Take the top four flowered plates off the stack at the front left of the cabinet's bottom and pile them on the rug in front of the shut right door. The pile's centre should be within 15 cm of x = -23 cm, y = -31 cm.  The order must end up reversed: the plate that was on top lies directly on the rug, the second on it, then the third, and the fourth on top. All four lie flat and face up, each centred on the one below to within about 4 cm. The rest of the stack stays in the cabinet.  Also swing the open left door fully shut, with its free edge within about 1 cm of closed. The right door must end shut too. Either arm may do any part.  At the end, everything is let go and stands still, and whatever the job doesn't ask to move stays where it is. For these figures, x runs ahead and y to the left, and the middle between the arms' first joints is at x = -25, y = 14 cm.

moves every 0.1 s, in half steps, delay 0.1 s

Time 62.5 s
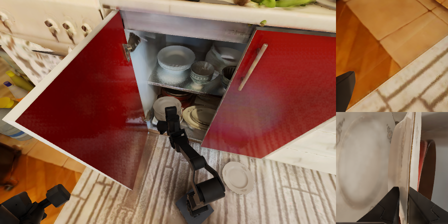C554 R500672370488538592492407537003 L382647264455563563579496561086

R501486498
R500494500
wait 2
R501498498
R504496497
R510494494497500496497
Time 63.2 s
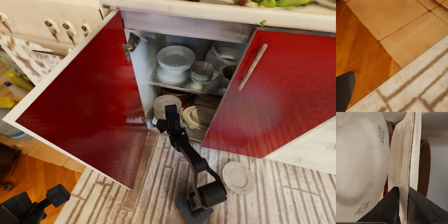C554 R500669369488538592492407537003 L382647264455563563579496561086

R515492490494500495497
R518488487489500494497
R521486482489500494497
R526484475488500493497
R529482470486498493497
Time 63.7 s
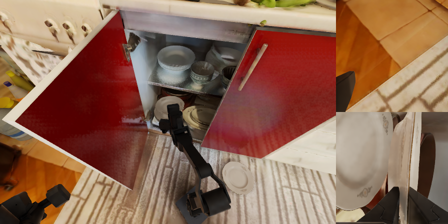C554 R504666366490544589488411543003 L382647264455563563579496561086

R532480465483498493497
R532480456483498493497
R534480448481500492497
R535478442480500494497
R535478433480498494497
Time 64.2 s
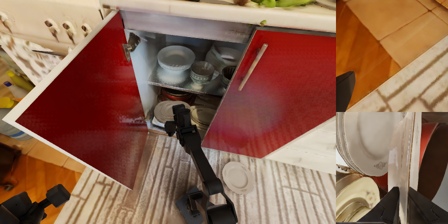C554 R513661356493558581482419556003 L382647264455563563579496561086

R535480426480498496497
R533480420480498496497
R531482415480498496497
R527484410480498496497
R524488407479498498497
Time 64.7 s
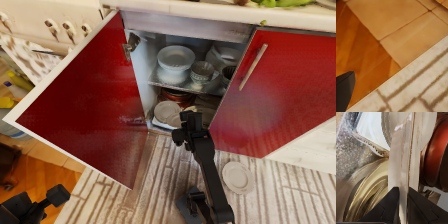C554 R521655336494571570479430569003 L382647264455563563579496561086

R520488406480498499497
R517488407482498500497
R513492410482498500497
R510492413484500501497
R506496420486500502497
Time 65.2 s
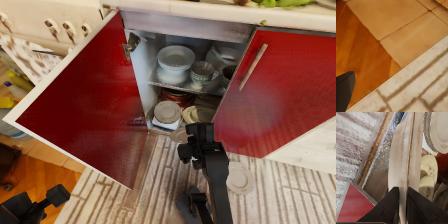C554 R525652314494581558478442579003 L382647264455563563579496561086

R504498428488500501497
R503500438490500502497
R500500448490498502497
R499500463493498501497
R500500479
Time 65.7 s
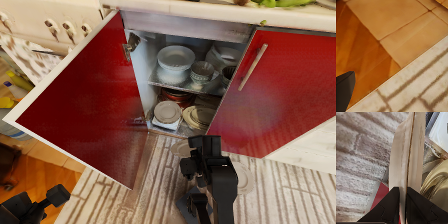C554 R526651299493586551478449583003 L382647264455563563579496561086

R500500491
hold
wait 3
R504504500499506502497
R517512507496518503497
R536524512492536503497
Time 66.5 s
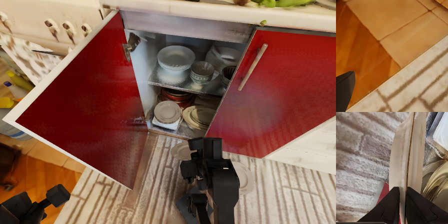C554 R527651296493587549480450584003 L382647264455563563579496561086

R555536515489554503497
R572548513487570504497
R585554506487580507497
R592558496488590505497
R597560483491596504497
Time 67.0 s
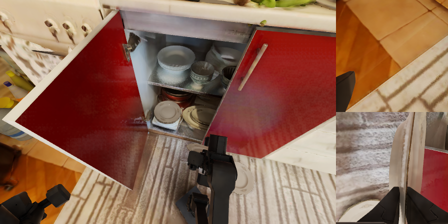C554 R543661299515591539530459586003 L382647264455563563579496561086

R596562471492598503497
R594562459494596499497
R584558452495590497498
R574552446497584496498
R558544445498574495497
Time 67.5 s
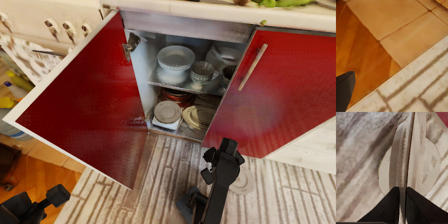C554 R565675291537592511584462539003 L382647264455563563579496561086

R544538451498562495498
R529528461498546495498
R517516475499528497498
R507506490500510500498
R502502496
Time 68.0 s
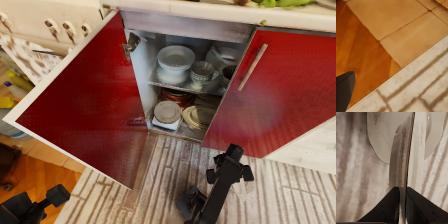C554 R574682282542591494591458502003 L382647264455563563579496561086

hold
hold
hold
R507510504498492495498
R514520507500484491498
R518522509500480491498
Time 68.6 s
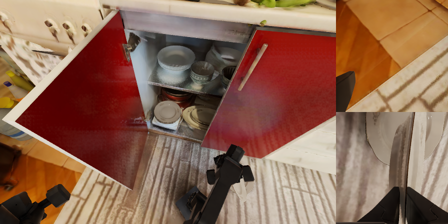C554 R575683283543590495590457505003 L382647264455563563579496561086

R518520509500484491498
R518520509501486489498
R518522509501486489497
R516518508500488491498
R514518507500490491498
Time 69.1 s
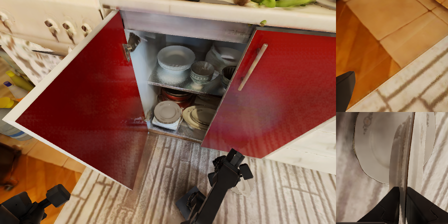C554 R579689285551586503585450517003 L382647264455563563579496561086

R516520508503490490498
R518522509504490488498
R518522509502490488498
R512516507500494491498
R513516505502496492498
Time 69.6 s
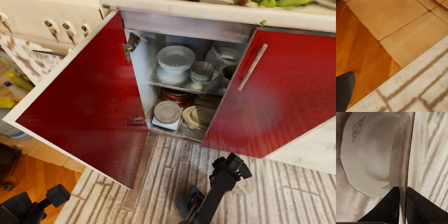C554 R583694287557581509578442523003 L382647264455563563579496561086

R517518507503494490498
R520522506504494488498
R519522508504494488498
R517524507502496488498
R510524503501498494498
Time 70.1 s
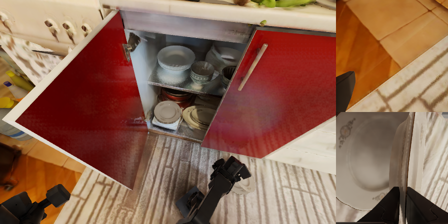C554 R587699288564576514572435524003 L382647264455563563579496561086

R504524502
R496526498499500502514
R492528498497500505507
R495518497498500504505
R495520497499500506500
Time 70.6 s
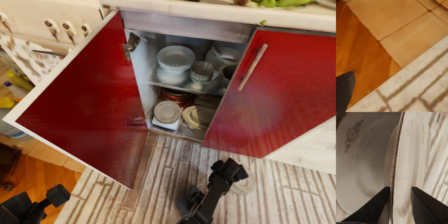C554 R587705288564575514571435525010 L382647264455563563579496561086

R492526498498500508512
R492520498499500506509
R495520497497500505513
R496526498496500507507
R497520501499498506500
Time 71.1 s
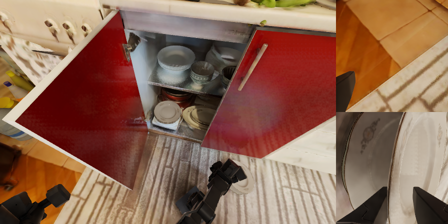C554 R585710288560579513575439526022 L382647264455563563579496561086

R497520501498500508507
R498526499497500510507
R500518500
R500516500497500505506
R500522500496500507506
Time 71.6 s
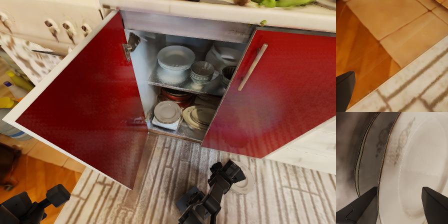C554 R585715288555583512578444526034 L382647264455563563579496561086

R500514500
R492506498499500506500
R488500496499500506500
R485502494499500506500
R484500496
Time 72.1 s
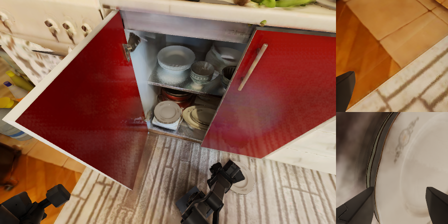C554 R584717287551585510581448527040 L382647264455563563579496561086

R484500496498500504500
R485494494
R487486495
R494472499
R496462498
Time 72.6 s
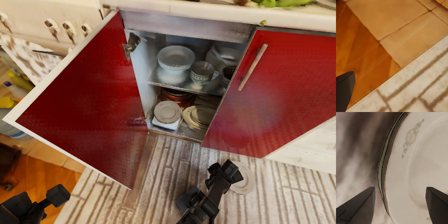C554 R580715286550586510582450528040 L382647264455563563579496561086

R500472500
R500492500
hold
hold
hold
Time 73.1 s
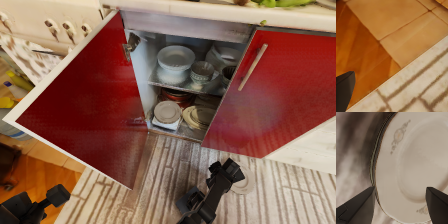C554 R580710286550586510582450528040 L382647264455563563579496561086

R490484515501488498490
R480468534502476496490
R470456550503468495500
R463452553504466493500
R458450555505464491500
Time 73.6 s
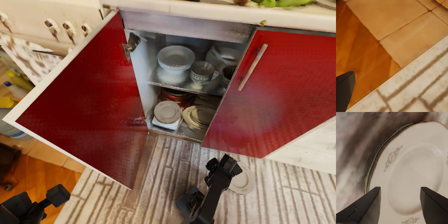C554 R576704293550585519575447540031 L382647264455563563579496561086

R455450551504462493500
R452452549504462493500
R450452548505462494500
R444454547505464494500
R441454544507464495500
